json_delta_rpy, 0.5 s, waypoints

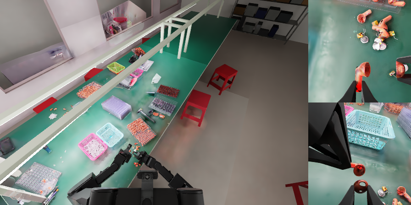R 375 130 70, 50 85 -18, 86 -47 20, 13. L 376 184 73, 60 -14 -78, -46 -86 -20, 6. Camera -76 -22 1215, 66 -1 -75, 1 -100 1

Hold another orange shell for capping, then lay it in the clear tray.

{"right": {"position": {"x": 8.0, "y": 15.1, "z": -3.0}, "rotation": {"roll": 0.2, "pitch": -0.4, "yaw": 0.0}, "grip": 0.09}, "left": {"grip": 0.00}}
